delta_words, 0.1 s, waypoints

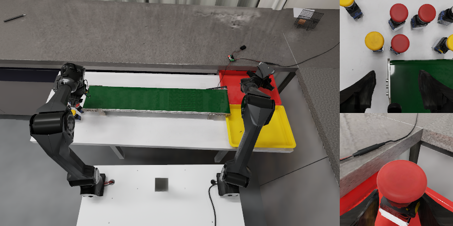R 513 795 678, 72 41 57, 63 -3 -78, 44. L -430 733 510, -38 92 12, 6 -11 99, 48. Camera 896, 0 87 50, 100 0 0

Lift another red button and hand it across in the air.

R right 18 down 34 away 18 tipnear 2 cw 1 tipleft 4 close 32 L left 28 down 21 away 9 tipnear 4 cw 5 tipleft 12 open 1
